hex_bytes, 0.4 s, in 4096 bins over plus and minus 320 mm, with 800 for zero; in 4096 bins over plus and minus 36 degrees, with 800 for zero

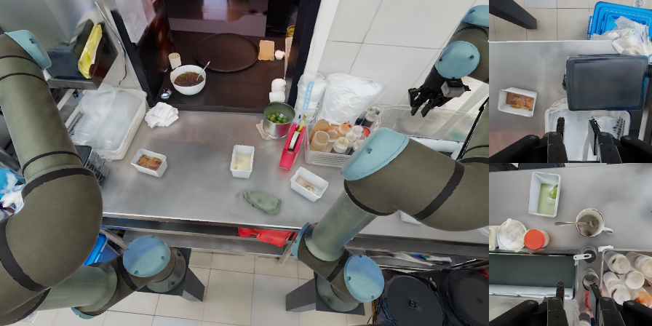R 614 592 611, 10 99 -1, -99 10 10, 30. L -609 551 499, 2 99 17, -100 0 9, 30. Camera 957, 2 84 55, 100 -2 0

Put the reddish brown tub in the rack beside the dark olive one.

67ECAD9217DA7FA808A70800800800800800800A81
